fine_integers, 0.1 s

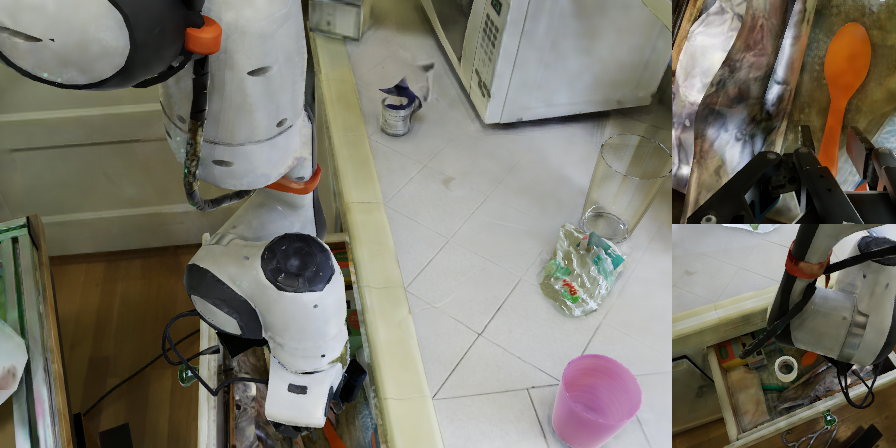R 380 -147 -159, 6 0 -100, 98 18 6, 32. Camera 239 -527 641, 27 64 -72, 92 -39 0
38009,-14673,-15863,19816,23830,631,3225

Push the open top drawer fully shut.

34653,-13306,-8477,17657,26397,179,3228
